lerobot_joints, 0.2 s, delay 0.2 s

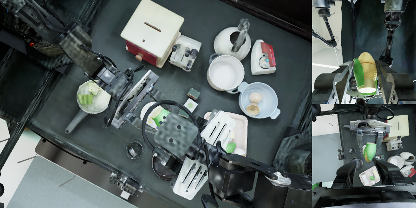R joints 20 -2 0 -15 63 30, -112 -31 294, 5 53 -85, 100 -10 0, 49. L joints -12 1 47 -1 -49 0, -96 -1 241, -20 -98 2, 98 -20 -1, 40. Camera -114 17 717, 10 5 -99, 46 -89 0
{"right_j1.pos": 19.5, "right_j2.pos": -2.0, "right_j3.pos": -0.4, "right_j4.pos": -15.1, "right_j5.pos": 62.8, "right_j6.pos": 29.9, "right_grip.pos": 82, "left_j1.pos": -12.0, "left_j2.pos": 0.6, "left_j3.pos": 47.3, "left_j4.pos": -0.8, "left_j5.pos": -49.4, "left_j6.pos": -0.1, "left_grip.pos": 67}

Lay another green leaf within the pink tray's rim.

{"right_j1.pos": 18.6, "right_j2.pos": -2.3, "right_j3.pos": -4.0, "right_j4.pos": -16.8, "right_j5.pos": 69.2, "right_j6.pos": 33.4, "right_grip.pos": 81, "left_j1.pos": -11.8, "left_j2.pos": 1.3, "left_j3.pos": 47.0, "left_j4.pos": -0.6, "left_j5.pos": -49.2, "left_j6.pos": -0.3, "left_grip.pos": 0}
